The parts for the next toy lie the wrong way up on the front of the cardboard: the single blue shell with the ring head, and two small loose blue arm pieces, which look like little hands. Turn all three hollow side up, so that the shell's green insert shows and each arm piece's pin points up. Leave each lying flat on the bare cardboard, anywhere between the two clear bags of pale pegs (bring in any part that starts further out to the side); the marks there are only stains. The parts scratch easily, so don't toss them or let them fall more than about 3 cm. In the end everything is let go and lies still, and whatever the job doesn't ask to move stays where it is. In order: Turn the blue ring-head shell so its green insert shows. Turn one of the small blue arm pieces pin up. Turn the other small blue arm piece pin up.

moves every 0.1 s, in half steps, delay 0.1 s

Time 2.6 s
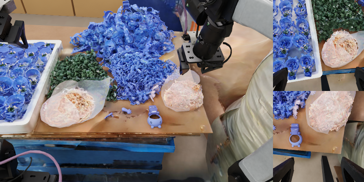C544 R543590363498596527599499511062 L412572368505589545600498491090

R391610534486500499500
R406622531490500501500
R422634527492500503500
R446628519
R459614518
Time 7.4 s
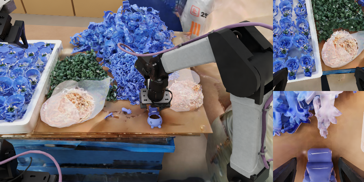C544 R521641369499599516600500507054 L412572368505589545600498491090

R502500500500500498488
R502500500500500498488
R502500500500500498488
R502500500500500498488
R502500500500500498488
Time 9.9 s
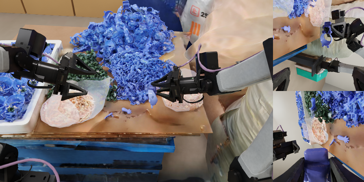C544 R518611370408531525528595487033 L469597359592537512536407504084

R488378495523490556500 L686474491499514424500
R493396487522490540500 L693480480500514436500
R497418484522490524500 L695474476503510445500
R500446482519490514500 L665462479508502455500
R500468482517492507500 L625450489510496461500
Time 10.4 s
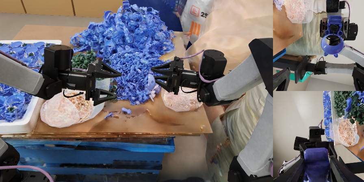C544 R516598373404505526503600491033 L493601359599516503516402508084

R500476482514492505500 L565442506513490469500
R503482484512494503500 L516436527516486476500
R503484484512494503500 L505448528514490483500
R503484484514494503500 L502464518511494489500
R503484484514494503500 L501470514509496491500
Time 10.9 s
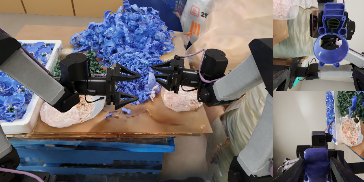C544 R516596372403503526501600492033 L505598356600505504505400507084

R501486486514494501500 L501476512509496493500
R501486486514494501500 L501476512509498493500
R501488486512494501500 L501476512509498493500
R501488486512494501500 L501476510509498493500
R501488486512494501500 L501478510507498493500
R503488486512494501500 L501478510507498493500
R503488486512494501500 L501478510507498493500
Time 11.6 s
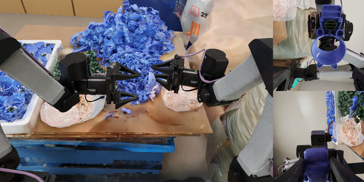C544 R516596372403502526500600492033 L505598356600504505504400507084

R503488488512494501500 L501480510507498493500
R503488490512496501500 L501480510510498495500
R503488490512496501500 L501480510510498495500
R503488490512496501500 L501482510508498495500
R503488490512496501500 L501482510508498495500
R503488492512496501500 L501482510508498495500
R503488492512498501500 L501482510508498495500
R503488492512498501500 L501482510508498495500
R503490492512498501500 L501482510508498495500
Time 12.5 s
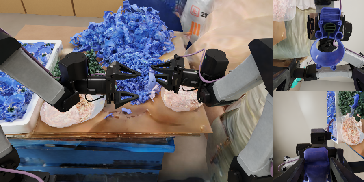C544 R515595371403502524500600493033 L505597356600503505503400506084

R503490492510498501500 L501486508508498495500
R503490492510498501500 L500492504506500497500
R503490494510498501500 L500494502
R503488494510498501500
R503490494510498501500
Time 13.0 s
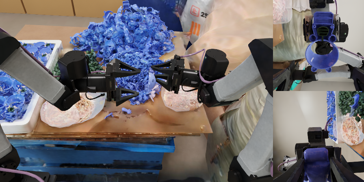C544 R515595371403502524500600493033 L505595358600501506501400504084

R503490494510498501500
R503490494510498501500
R503490494510498501500 L506498501
R503490494510498501500 L514498503
R501492494508498499500 L530498503
R501494494506498499500 L545502504
R502494496 L548508502
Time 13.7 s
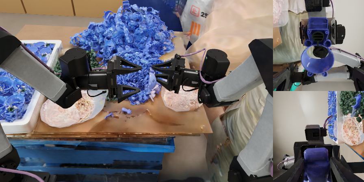C544 R516595371403501524500600496033 L507593359600500506499400501084

R502494496 L546512500494500505500
R500494496 L534516499494498505500
R500494498 L524518500494498505500
R500494498 L516520499494498505500
R500494498 L510518497494500505500
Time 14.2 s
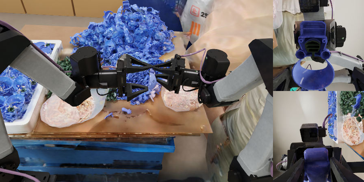C544 R516595371403501524500600496033 L513592360600499506499400500084

R500494498 L508516495494500505500
R500494498 L507514493494500505500
R500494496 L507514493494500505500
R500494498 L507514493494502505500
R500494498 L507514493496502504500
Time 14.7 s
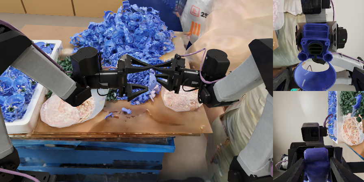C544 R516595371403501524500600497033 L514593360600499507499400501084

R500494498 L507512493
R500494498 L507512491
R500494498 L507512491
R500496498 L507512491
L507512491
L507512491
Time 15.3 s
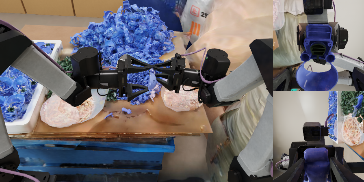C544 R516594371403501523500600498033 L514593360600500507500400501084

L505510493
L504510496
L504510496
L506508495
L504510496
L504510496
L504510496
L504510496
L504510496
L504508496
L504508498
L502506500
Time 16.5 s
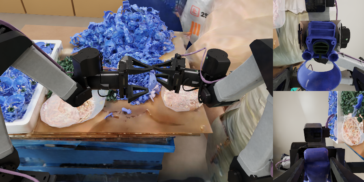C544 R516594370403501523500600498033 L514594359600501506501400502084

L500504500
hold
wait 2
L500502500498500500494
L500502500498500500494
L500502500498500500488
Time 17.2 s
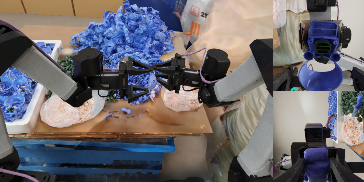C544 R516594370403501523500600498033 L514594359600501506501400502080

L500502500498500500488
L500502500498500500488
L500502500498500500488
L500502500500500500488
L500502500500500500488
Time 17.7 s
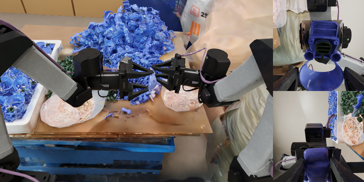C544 R516594370403501523500600498033 L514594359600501506501400503058

L500500500500500500488
L500500500500500500488
L500500500500500500494
L500500500500500500494
R500500500500500500525 L500500500500500500494
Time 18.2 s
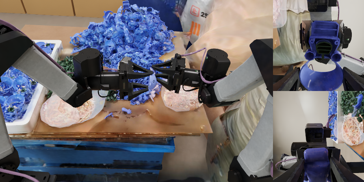C544 R516594370403501523500600498033 L514594359600501506501400503056

R500500500500500500525 L500500500500500500504
R500500500500500500516
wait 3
R514500497
R530500493
R566498492500512500500 L490504499
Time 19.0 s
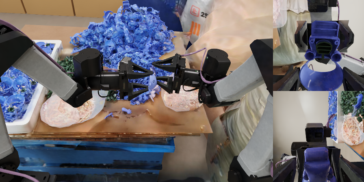C544 R517594370403501523500600497057 L514594359600502506501400503056

R591496490500526500500 L480510500
R606492494502552500500 L482538498502500518500
R605488503502570500500 L486566495503502536500
R594488518502574500494 L492576497508502562500
R589490534500574500494 L494570499511504577500
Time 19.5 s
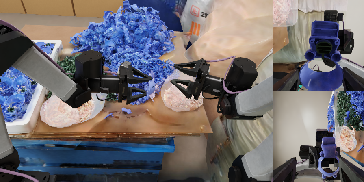C544 R534592367412500547500600499056 L514602359599512505512401504056

R576498541496556500493 L496558500516504589500
R564506536494538501500 L493570493515506597500
R543510528494522501500 L482596484508506608500
R524510520494514501500 L468610481504504612500
R511508513496508500500 L458622484503502616500
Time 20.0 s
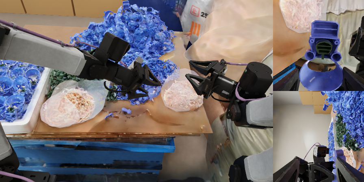C544 R545590371427500569500600500048 L519607361583556508556418492056

R509506513496506500500 L450622482503502618500
R507504511498506500500 L446610485505502616500
R507504511 L443594487506500614500
R507502511 L439592488505500604500
R507504511 L433592490505498594500
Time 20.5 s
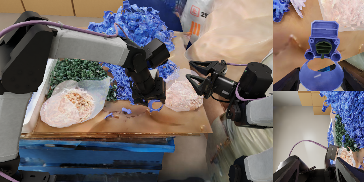C544 R546591371428501569500600498048 L522624360535593510593466487056

R507502509 L431588490502498570500
R507502509 L435580492500496548500
R507502509 L447556495499496530500
R507504509 L461540495500496518500
R505502510 L467530495499498514500
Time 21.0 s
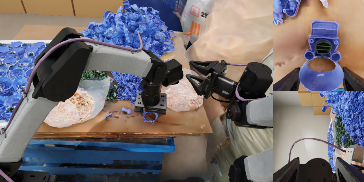C544 R546591371428501570500600498048 L517638360506599512599496486056

R505502510 L471524495497498512500
R505502510 L471522495497498512525
R505502508 L471522495497498512525
R505502508 L471520495497498512516
R505502508 L473520494497498512500
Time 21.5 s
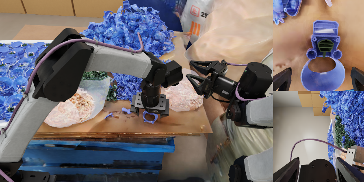C544 R546591371429501570500600498048 L516639360505599513599497486079

R505502508 L473520494497498512500
R505502508 L475518494497498510500
R505502508 L477502494497498508500
R503502508 L480486496497498508500
R503502508 L474448496499498508500
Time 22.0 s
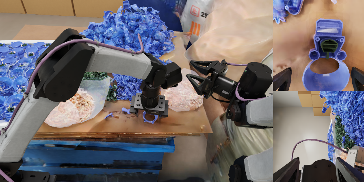C544 R546591371429501570500600498048 L516640360504599512599498486080

R503500506 L468412497499500508500
R500498504 L438386502507524513494
R500498504 L406368505516550517494
R500498504 L370384506524576524488
R500498504 L348414512527590530488
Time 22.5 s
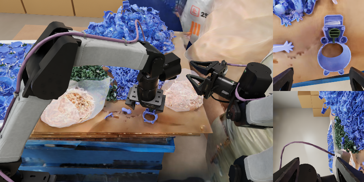C544 R546592372430501571500600498048 L509627359501599515596504473073

L343466516527592532488
L356500523527588530488
R500498504 L392526524522564518488
R500496502 L428538527517542507488
R500494502 L470530527514524499488
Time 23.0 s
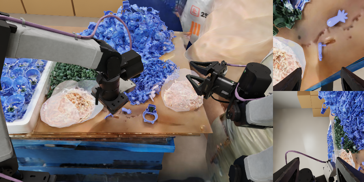C544 R546592372430502571499600497048 L479626358493596526571523433050

R500494502 L492522523512512495488
R500494502 L504500520511506493488
R500494502 L503492516507504493489
R500494502 L497490510506502497493
R500494502 L493490507
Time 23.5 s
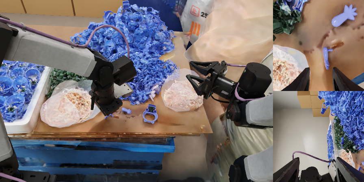C544 R547592372430502571499600497048 L477631361496595530565525429029

R500496500 L490490503
R500496500 L490492503
L490492501
L488492501
L488492501
L488492501
L490492501
L490490501
L490490501
L490490501
L490496501
L492502501
L492516503502496498500
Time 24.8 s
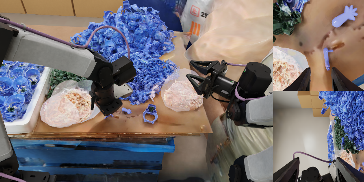C544 R547592372430501571500600497048 L477632361496595530565526428028

L492530503502496498500
L494536503
L494538505
L496532504
L496524504
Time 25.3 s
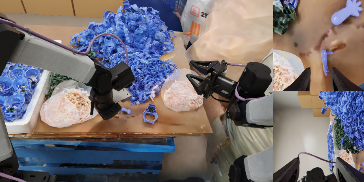C544 R547592372430501571500600498048 L476637360497595531565526429028

L496516504
L496510504
L496514500
L498520498
L498520498
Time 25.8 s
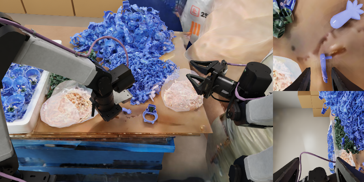C544 R547591372430501571500600498048 L477638361498595532565526429028

L496516496
L494510497
L494508499
L494508499
L494508497
L494508497
L494508497
L492508497
L492508497
L492506497
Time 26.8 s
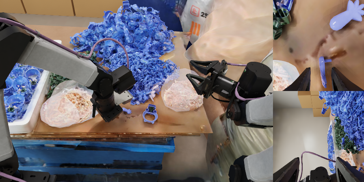C544 R547591372430501571500600498048 L477640361498595532566526429028

L494506499
L494506499
L496508498498500502494
L496512496498500502494
L496512496498500502488
L496510496498500502488
L496506498498500502490
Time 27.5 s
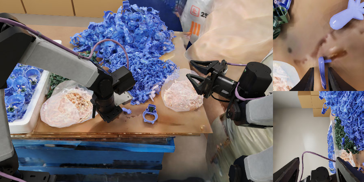C544 R547591372430501571500600498048 L477641361497595532566526429015

L496506498498500502493
L496506498498500502495
L496506496
L496506496
L496504496
L496506496498500502504
L499496494
L503486492
L525464484498496500500
L546444478498494496500
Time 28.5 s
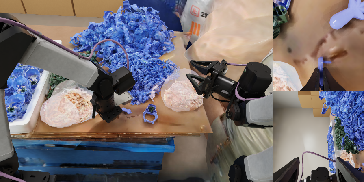C544 R547591372430501571500600498048 L477640361496595531566526429004

L560440476493472472500
L554454475488450455500
L540472472480432440500
L546472474479426428500
L550476479479422422500
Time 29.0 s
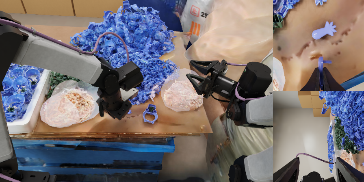C544 R547591372430501571500600498048 L487634357508596528582510444004

L559476487480420415500
L564480494480418413500
L568480498482418411500
L571482504484422413500
L569482508486428415500
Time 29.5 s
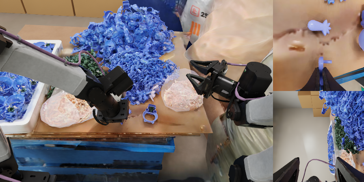C544 R547591372430501571500600498048 L492637353533590529594468491004

L565486510491442426500
L562492514494452436500
L550496518498470454500
L535504515499482470500
L523496512502490480500
